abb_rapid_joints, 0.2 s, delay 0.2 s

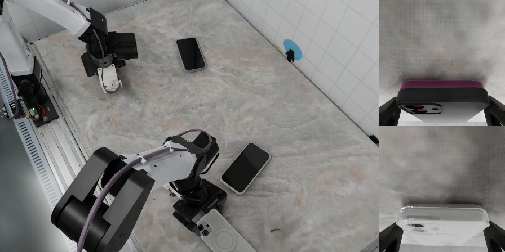R joints 24 92 46 -50 28 -77, 235 -296 23, 10 -48 -87, 98 20 0, 75. L joints -22 92 45 -48 -29 79, 236 302 21, 11 48 -87, -98 19 -2, 75. Camera 69 -465 832, 29 45 -85, 84 -54 0
T_ROB_R: MoveAbsJ [23.9,92.3,45.9,-49.9,28.0,-76.5], vmax, fine, tool0;
T_ROB_R: g_MoveTo 74.9;
T_ROB_L: MoveAbsJ [-22.0,91.9,44.9,-47.9,-29.1,78.6], vmax, fine, tool0;
T_ROB_L: g_MoveTo 74.6;

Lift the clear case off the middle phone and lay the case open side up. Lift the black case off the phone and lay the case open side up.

T_ROB_R: MoveAbsJ [24.0,88.5,50.0,-58.4,28.4,-76.5], vmax, fine, tool0;
T_ROB_R: g_MoveTo 69.4;
T_ROB_L: MoveAbsJ [-22.2,88.3,48.8,-56.6,-29.9,78.3], vmax, fine, tool0;
T_ROB_L: g_MoveTo 69.4;
